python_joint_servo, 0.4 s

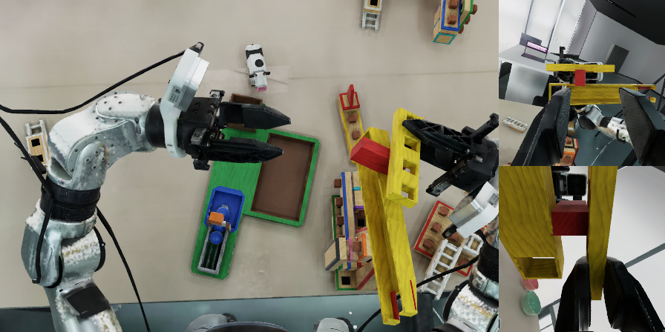R joints -45 -57 -15 14 41 -31 69, 288 -167 385, 33 90 28, 26 -37 89, 12. L joints -99 46 -34 32 -99 57 -52, 276 -25 412, -18 -96 20, -89 24 39, 41. Camera 78 5 928, 31 -1 -95, -2 -100 0
right.servo_j([-0.790, -0.993, -0.265, 0.240, 0.715, -0.539, 1.206])
right.gripper.move(0.012)
left.servo_j([-1.726, 0.804, -0.592, 0.558, -1.724, 0.986, -0.913])
left.gripper.move(0.041)

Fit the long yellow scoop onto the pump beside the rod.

right.servo_j([-0.788, -0.994, -0.265, 0.239, 0.715, -0.538, 1.205])
right.gripper.move(0.000)
left.servo_j([-1.786, 0.655, -0.608, 0.620, -1.716, 0.929, -0.819])
left.gripper.move(0.034)
